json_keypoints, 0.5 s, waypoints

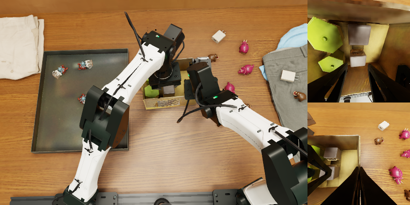R 386 -117 90, 66 2 -75, 5 -100 1, 4. L 378 -20 73, -6 -17 -98, 9 -98 17, 48. Camera 17 29 898, 34 0 -94, -2 -100 -1
{"right": {"points": [306.4, -119.5, 179.8, 385.0, -104.9, 89.5, 386.1, -128.9, 89.8]}, "left": {"points": [385.4, 0.5, 191.5, 381.2, -53.7, 79.1, 375.1, 13.6, 67.8]}}

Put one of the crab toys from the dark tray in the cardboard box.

{"right": {"points": [306.4, -119.5, 179.8, 385.2, -107.0, 89.5, 386.1, -127.0, 89.8]}, "left": {"points": [404.5, 74.9, 258.9, 394.3, 6.7, 155.0, 406.1, 70.5, 134.3]}}
